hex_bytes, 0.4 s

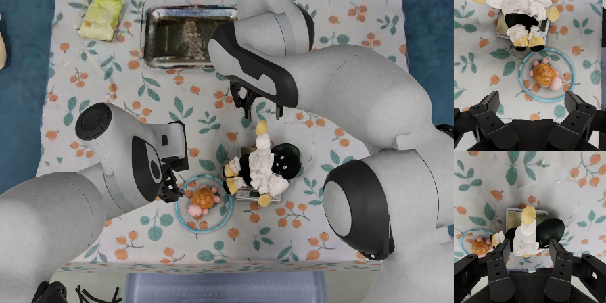R 78 1120 489, 6 92 -39, 100 -5 4, 52. L -104 1145 361, 34 94 3, 11 -1 -99, 85. Camera 1278, 0 94 34, 100 0 0

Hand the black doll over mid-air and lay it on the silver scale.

8047F480080080080062B800800800800800800000
